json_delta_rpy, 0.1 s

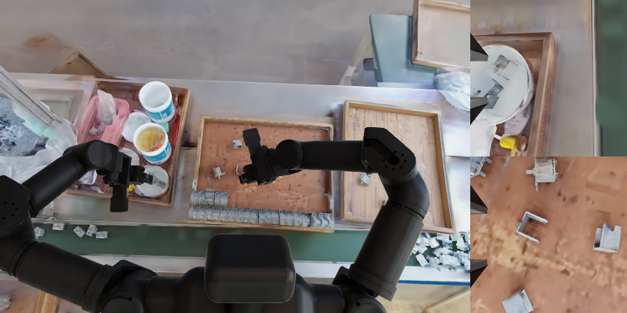R 378 -23 160, 9 15 -98, 32 -94 -11, 47. L 365 354 119, 10 -20 -98, -1 98 -20, 38. Camera 47 19 1227, 36 2 -93, 5 -100 0

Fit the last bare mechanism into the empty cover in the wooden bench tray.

{"right": {"position": {"x": -0.1, "y": 21.2, "z": -2.1}, "rotation": {"roll": 1.1, "pitch": 2.2, "yaw": 0.6}}, "left": {"grip": 0.36}}
